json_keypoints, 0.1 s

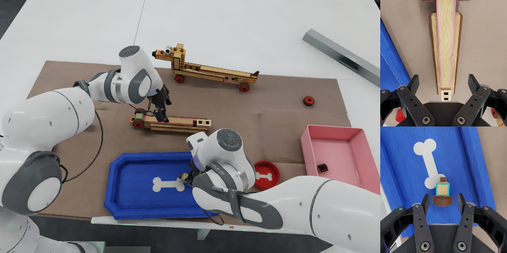R 317 2 95, 6 30 -95, 98 -20 0, 55. L 564 109 126, -1 -30 -95, 100 -2 0, 87. Camera 0 -1 975, 51 1 -86, 6 -100 2
{"right": {"points": [310.0, -33.4, 209.7, 279.9, 9.6, 95.4, 353.6, -5.3, 95.1]}, "left": {"points": [565.0, 144.9, 240.5, 617.4, 108.2, 125.8, 510.4, 110.2, 126.2]}}

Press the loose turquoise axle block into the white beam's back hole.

{"right": {"points": [309.5, -33.6, 209.5, 279.4, 9.5, 95.2, 353.7, -5.7, 95.0]}, "left": {"points": [570.4, 145.4, 235.0, 623.8, 113.7, 119.1, 516.2, 113.6, 119.5]}}
